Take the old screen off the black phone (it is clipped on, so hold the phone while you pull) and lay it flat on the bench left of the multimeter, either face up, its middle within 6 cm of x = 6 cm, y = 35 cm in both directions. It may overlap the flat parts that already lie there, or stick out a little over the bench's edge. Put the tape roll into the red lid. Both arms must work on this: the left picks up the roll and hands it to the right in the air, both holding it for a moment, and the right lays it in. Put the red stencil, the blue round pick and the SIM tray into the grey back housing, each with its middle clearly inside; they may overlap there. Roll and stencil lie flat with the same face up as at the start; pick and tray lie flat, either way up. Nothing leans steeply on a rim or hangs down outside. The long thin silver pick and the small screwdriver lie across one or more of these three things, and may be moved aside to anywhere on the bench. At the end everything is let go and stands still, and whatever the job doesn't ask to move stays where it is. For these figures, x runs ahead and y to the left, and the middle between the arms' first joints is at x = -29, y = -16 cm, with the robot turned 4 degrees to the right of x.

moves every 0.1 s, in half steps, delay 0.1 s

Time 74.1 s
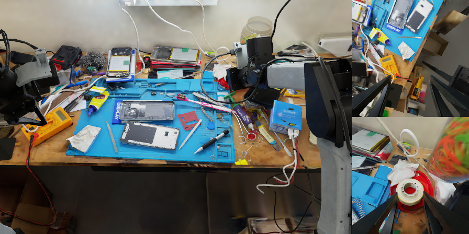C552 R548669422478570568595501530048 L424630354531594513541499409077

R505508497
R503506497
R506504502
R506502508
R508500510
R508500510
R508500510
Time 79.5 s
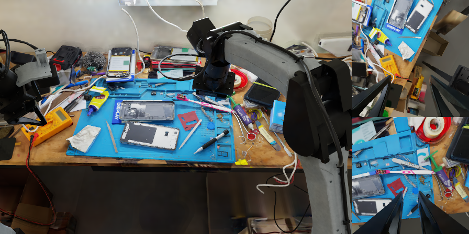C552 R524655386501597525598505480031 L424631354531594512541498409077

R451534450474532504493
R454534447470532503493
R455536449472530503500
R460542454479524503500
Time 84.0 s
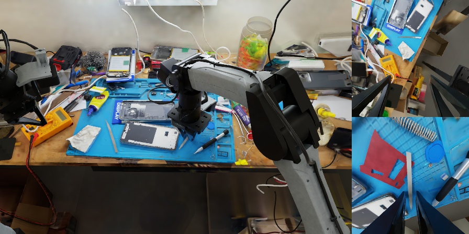C552 R510675367501600499583499444023 L424631354531594512541498409077

R500502500500500500477
R502502499499500498494
R502502499499500498495
R502502499499500498495
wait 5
R499484502
R501466502
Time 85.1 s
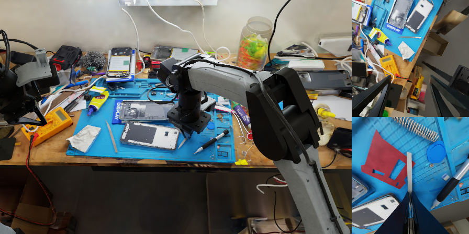C552 R510675367500600499583499444005 L424631354531594512541498409077

R499438504
R491410512507500504495
R489412503511510507495
R490426489511522507495
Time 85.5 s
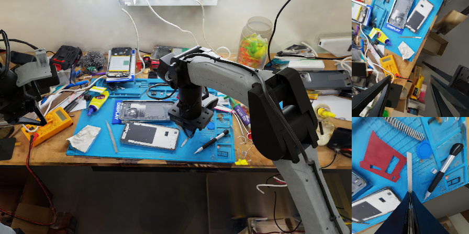C552 R511670366504600495583494444005 L424631354531594512541498409077

R493444471511536507495
R497450462511546507495
R497472470511538507495
R496490484511526507495
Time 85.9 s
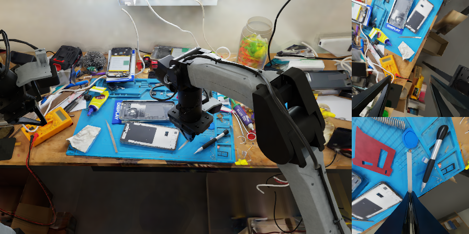C552 R511668360504600495572494430005 L424631354531594512541498409077

R498492491509514506495
R499490498507508506495
R495482503509504506495
R492480506508502508495
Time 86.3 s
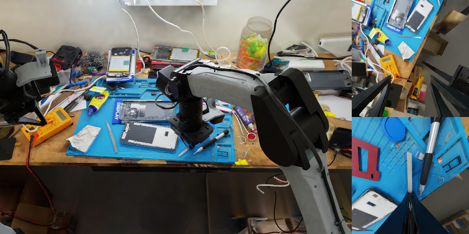C552 R512673358504600495567493426005 L424631354531594512541498409077

R495480505509500506495
R495480505509500506495
R495484505507500506495
R495490505507500506495
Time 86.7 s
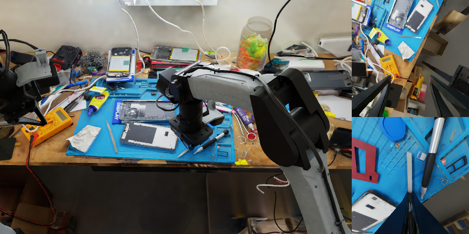C552 R511675358503600496567495426005 L424631354531594512541498409077

R495494505507500506495
R495494503505500505495
R498492501
R498492501
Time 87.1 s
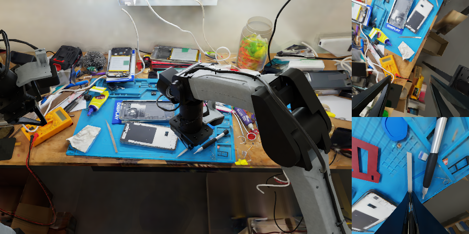C552 R511675359502600497567497426005 L424631354531594512541498409077

R498494501
R498492501
R498492501
R498492501
R498494501
R498492501503500503514
R498494501503500503512
R498494501503500503509
R498494499
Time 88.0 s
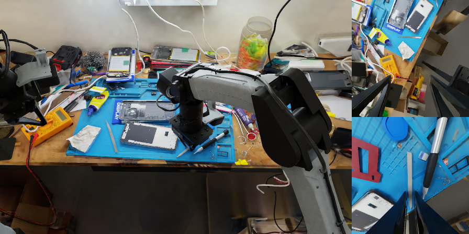C552 R511675359502600497567497426017 L424631354531594512541498409077

R498494499
R498494499
R498474501
R498456501
R496422507
R491390518507498506500
R483398535514484510506
